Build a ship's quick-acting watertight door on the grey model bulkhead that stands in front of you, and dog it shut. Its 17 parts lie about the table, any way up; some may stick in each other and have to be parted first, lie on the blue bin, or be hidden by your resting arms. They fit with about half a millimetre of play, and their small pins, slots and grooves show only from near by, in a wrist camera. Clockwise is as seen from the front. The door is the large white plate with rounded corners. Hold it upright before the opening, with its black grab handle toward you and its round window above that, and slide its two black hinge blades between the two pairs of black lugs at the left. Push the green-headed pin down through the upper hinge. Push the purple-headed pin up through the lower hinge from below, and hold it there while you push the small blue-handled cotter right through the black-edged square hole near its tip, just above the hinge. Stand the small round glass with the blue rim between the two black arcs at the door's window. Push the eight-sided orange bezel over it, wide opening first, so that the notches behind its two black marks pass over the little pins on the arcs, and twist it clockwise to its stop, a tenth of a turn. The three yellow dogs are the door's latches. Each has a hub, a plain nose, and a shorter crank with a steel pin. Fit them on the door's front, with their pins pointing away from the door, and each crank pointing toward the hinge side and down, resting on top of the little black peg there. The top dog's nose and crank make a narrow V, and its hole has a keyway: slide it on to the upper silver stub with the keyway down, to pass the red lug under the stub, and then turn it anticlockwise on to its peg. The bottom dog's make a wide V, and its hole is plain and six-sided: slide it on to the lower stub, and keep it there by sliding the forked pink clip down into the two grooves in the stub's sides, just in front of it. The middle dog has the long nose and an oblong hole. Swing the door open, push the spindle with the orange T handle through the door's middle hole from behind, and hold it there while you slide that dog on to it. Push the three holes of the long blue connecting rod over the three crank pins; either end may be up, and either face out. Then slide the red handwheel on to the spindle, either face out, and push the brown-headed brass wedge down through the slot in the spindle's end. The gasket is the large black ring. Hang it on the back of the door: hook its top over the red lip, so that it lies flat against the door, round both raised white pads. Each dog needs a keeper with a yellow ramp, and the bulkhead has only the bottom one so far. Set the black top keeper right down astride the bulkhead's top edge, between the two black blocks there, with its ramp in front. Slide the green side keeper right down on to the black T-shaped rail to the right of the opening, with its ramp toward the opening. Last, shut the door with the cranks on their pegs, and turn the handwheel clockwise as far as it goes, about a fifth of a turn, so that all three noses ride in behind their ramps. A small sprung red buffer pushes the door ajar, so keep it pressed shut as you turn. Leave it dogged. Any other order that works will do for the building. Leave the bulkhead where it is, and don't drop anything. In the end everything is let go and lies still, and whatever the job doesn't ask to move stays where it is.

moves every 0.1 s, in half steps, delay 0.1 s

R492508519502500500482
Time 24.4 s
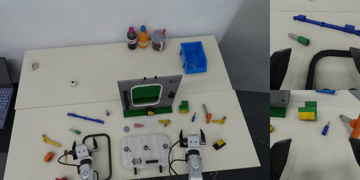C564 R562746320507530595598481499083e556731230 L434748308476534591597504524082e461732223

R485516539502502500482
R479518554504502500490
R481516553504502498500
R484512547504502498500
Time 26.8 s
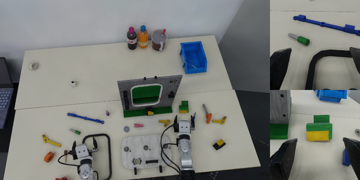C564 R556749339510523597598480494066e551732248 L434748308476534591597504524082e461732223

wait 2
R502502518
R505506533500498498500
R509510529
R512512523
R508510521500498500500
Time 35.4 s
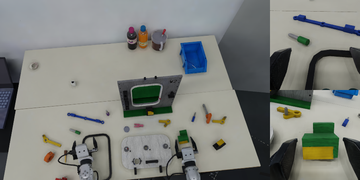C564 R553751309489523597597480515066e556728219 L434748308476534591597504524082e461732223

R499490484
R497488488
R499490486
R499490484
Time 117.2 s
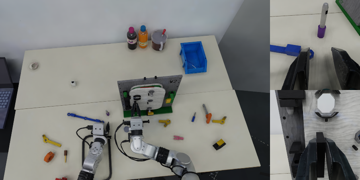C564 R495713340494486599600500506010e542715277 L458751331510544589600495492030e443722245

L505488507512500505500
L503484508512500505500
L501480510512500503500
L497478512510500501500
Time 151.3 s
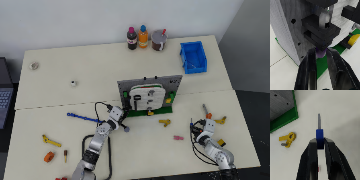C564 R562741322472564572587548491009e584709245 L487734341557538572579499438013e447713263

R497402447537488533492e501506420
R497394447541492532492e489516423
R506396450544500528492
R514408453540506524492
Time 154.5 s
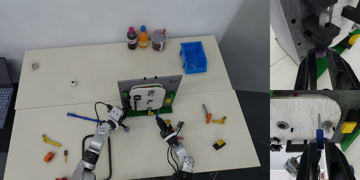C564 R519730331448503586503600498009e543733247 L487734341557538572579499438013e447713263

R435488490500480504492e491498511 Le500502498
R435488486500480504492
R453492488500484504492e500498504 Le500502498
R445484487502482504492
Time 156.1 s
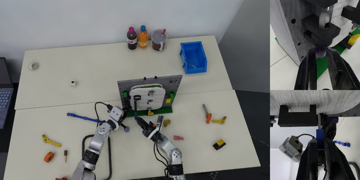C564 R494725328429502570502600499009e540731253 L487734341557538572579499438013e447713263

R469490487502490504492e498498504 Le498500498
R469490487502490504492
R469488487502490504492
R469490489500490504492
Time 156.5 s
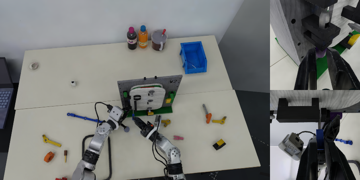C564 R492724328427501568501600500009e540730254 L487734341557538572579499438013e447713263

R473490488500492504492e498498504 Le500502498
R473492488500492502492
R471490485500490502492
R475490488502492502492
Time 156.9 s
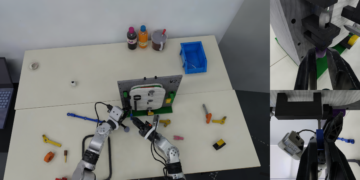C564 R489723328425501567502600500009e540730255 L487734341557538572579499438013e447713263

R479494488500492504492
R483496488500494504492
R485494491500494504492
R485492491502494504492
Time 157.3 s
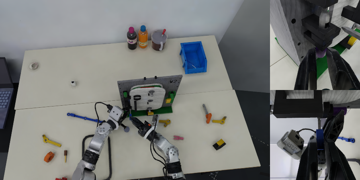C564 R489723328425502566502600499009e540730256 L487734341557538572579499438013e447713263

R483492490502494504492
R487496491
R492496495
R496496496
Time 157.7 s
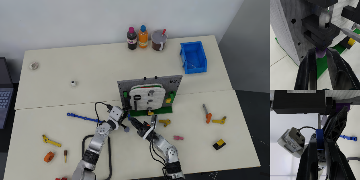C564 R487723327424500565500600500009e540730256 L487734341557538572579499438013e447713263

R498498498
hold
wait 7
Re506500503 Le500502498
R496500502498504498492
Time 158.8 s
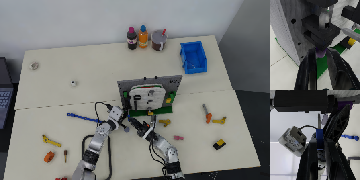C564 R487722326423500564500600500009e539730256 L487734341557538572579499438013e447713263

R496500502e500500498 Le498502498
R497500506500508498492
R497502512500506496492
R499502516500506498492
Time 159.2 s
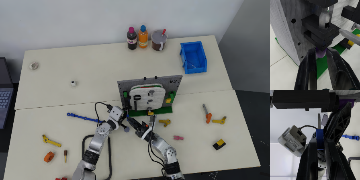C564 R486722326425500566500600500009e539730256 L487734341557538573579499438013e447713263

R499502516
R499504512
R501502508
R501502506
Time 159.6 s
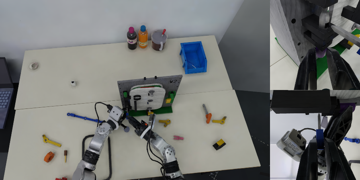C564 R485722328425500566501600500009e539730257 L487734341557538573579499438013e447713263

R502502504
R502502504
R502502504
hold
hold
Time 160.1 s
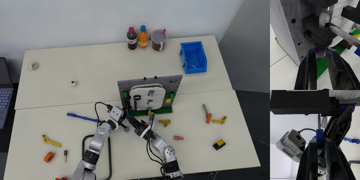C564 R485722328425501567501600500009e538729257 L487734341557538573579499438013e447713263

hold
hold
R501500506
R501500512500502500492
R501500514
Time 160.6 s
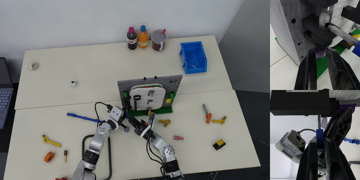C564 R485722329425501566501600500009e538729257 L487734341557538573579499438013e447713263

R501500510
R503500508
R507500507
R507500507
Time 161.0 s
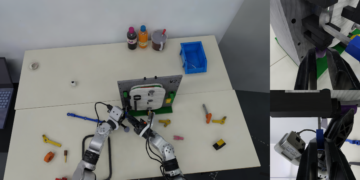C564 R484722330425501566501600500009e538729258 L487734341557538573579499438013e447713263

R507500507
R507500507
R506500505
R506500505
R506500505
R506500505
R506500505
R506500505
R504500502
R504500502
R504500502
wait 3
R504500496
R502500496e505504494 Le500502498
R503500490500502500492
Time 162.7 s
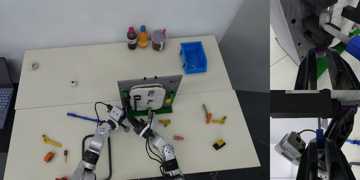C564 R484722330425500566501600500009e538729258 L487734341557538572579499438013e447713263

R501500492
R501500488
R493498487e503502494 Le498502498
R488500481
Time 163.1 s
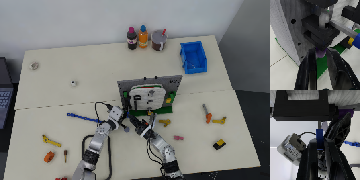C564 R488722331429500571500600500009e539730257 L487734341557538572579499438013e447713263

R473500467500488500492
R473498469500488500492
R470496473500486500492
R470496477502486500492
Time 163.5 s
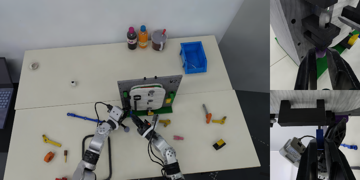C564 R490722330431501573500600499009e539730255 L487734341558538572579499438013e447713263

R470498477500486500492
R472498477500486500492
R470498477502486500492
R476498482502488500492
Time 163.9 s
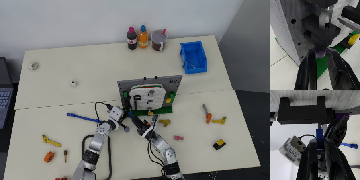C564 R488722329429501570500600499009e539730255 L487734341558538572579499438013e447713263

R487500489500494500492
R492500495
hold
hold
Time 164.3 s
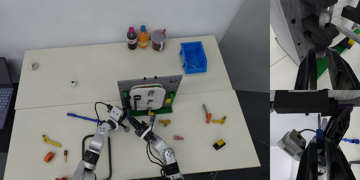C564 R486722328427501569500600499009e539730255 L487734341557538572579499438013e447713263

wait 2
Re506500503 Le500502498
R497500506
R499500506e506498505 Le498502498
R499504510500504500492
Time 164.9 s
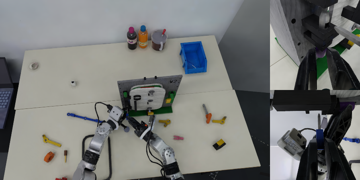C564 R485722328427501568500600499009e539730256 L487734341557538573579499438013e447713263

R501504508
R501504506
R502504502
hold
